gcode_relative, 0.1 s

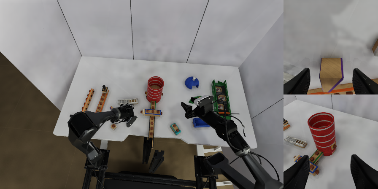R 240 -153 261, 72 53 -45, 55 -83 -9, 54. L 247 223 35, 29 39 -88, -81 58 -1, 55. Camera -149 49 993, 49 3 -87, 7 -100 1

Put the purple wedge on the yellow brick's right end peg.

T1 G91 G1 X7.8 Y14.7 Z16.4 A1.8 B2.5 C2.7 S55.7
T2 G91 G1 X0.8 Y1.9 Z-2.6 A0.0 B0.0 C0.0 S56.2
